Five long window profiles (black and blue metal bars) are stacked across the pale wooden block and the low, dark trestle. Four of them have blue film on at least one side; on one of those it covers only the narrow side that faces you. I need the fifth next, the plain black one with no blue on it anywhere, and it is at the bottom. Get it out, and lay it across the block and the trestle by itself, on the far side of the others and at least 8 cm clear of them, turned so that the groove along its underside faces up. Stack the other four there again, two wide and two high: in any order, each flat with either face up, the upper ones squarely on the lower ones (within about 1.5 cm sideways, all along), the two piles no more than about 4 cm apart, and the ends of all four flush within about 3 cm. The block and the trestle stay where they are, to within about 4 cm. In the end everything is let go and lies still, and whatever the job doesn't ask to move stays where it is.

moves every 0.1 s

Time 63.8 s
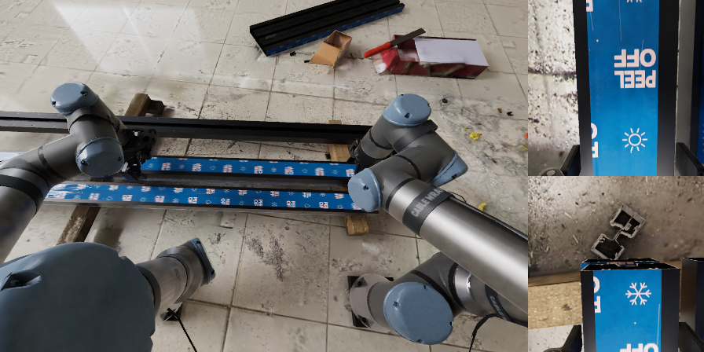C566 R569670326499600500496500400082 L398667331499600499497499400081

R500459500 L499459501
R500441500 L499441501
R500429500 L499428501
R500422500 L499422501
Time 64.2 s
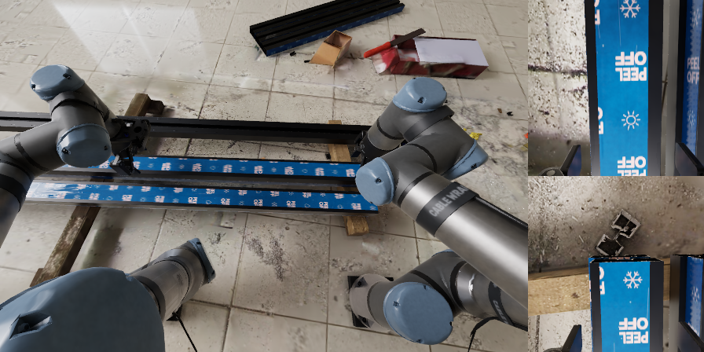C566 R569658326499600500496500400082 L398655332499600500497499400081

R500420500 L500419500
R500431500 L500431500
R500443499 L500443500
R500462499 L500461500
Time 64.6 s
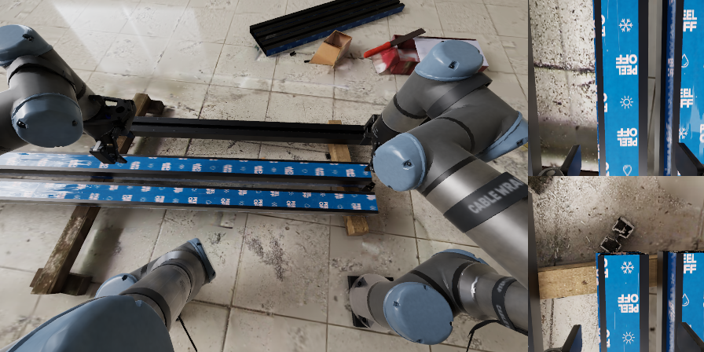C566 R569643326499600500496500400082 L398640332499600500497499400081

R500476500 L500476500
R500487500 L500486500
R500493500 L499492501
R500496500 L499496501
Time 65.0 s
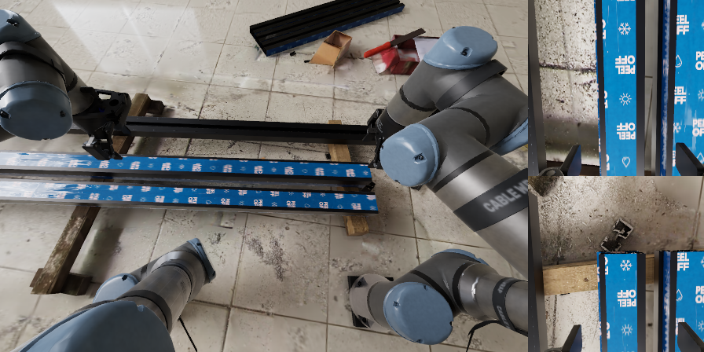C566 R569637326499600500496500400082 L398635331499600500497499400081

R500497500 L499497501
L499498501
hold
hold
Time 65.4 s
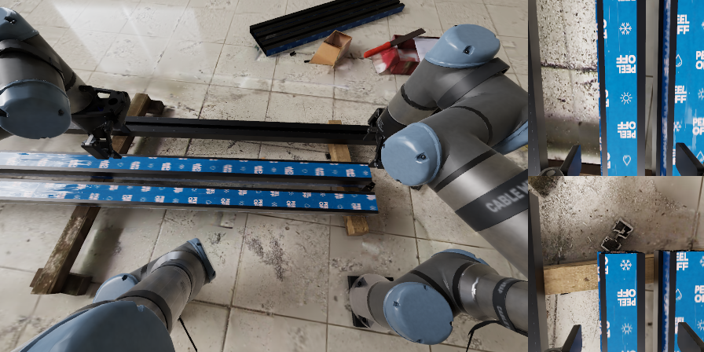C566 R569637326499600500496500400082 L398634332498600500497500400081

hold
hold
hold
hold
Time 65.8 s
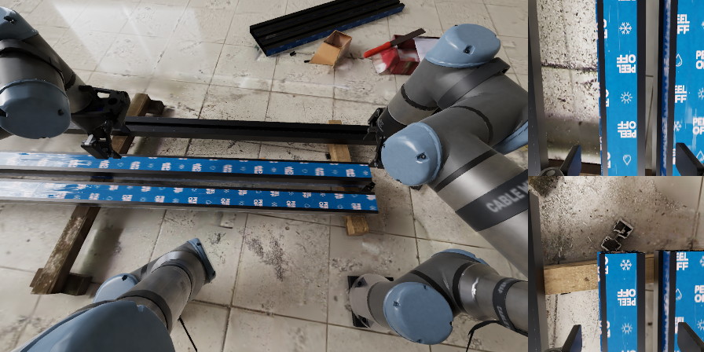C566 R569636326499600500496500400082 L398634332498600500497500400081

hold
hold
hold
hold
